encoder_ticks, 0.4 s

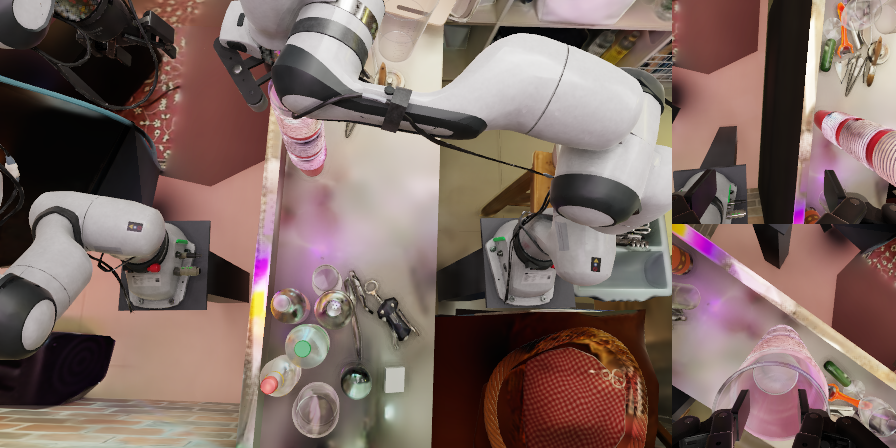R joints -97 -7 165 -82 0 90 -52, 213 84 457, 3 2 -100, 86 51 4, 44. L joints -10 -47 -2 -131 -15 86 -13, 275 337 475, 0 -24 -97, 0 -97 24, 89. Camera -196 2 1264, 20 1 -98, -1 -100 -1
945,1965,3929,1113,2053,3075,1451,44,1931,1510,2021,559,1874,3028,1896,89

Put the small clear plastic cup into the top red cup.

1122,1964,3728,1022,2084,3150,1433,45,1931,1510,2021,559,1874,3028,1896,90
